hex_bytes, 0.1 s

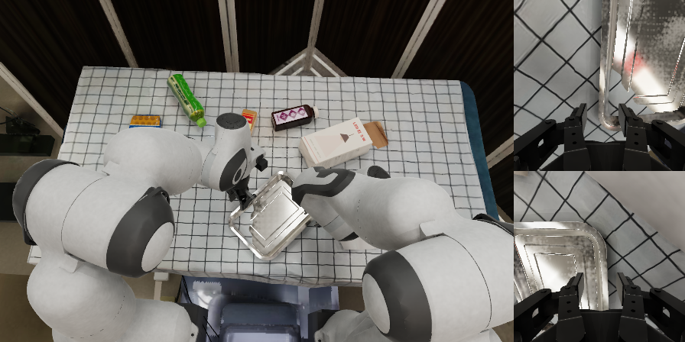R 159 1067 306, -31 95 2, 64 22 -73, 39. L -63 1068 356, 0 96 -27, 71 -19 -68, 38. Camera 1133, -1 92 39, 100 1 0

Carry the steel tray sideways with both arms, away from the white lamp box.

8088008507FB8058068BE7FB8018528008008008D6
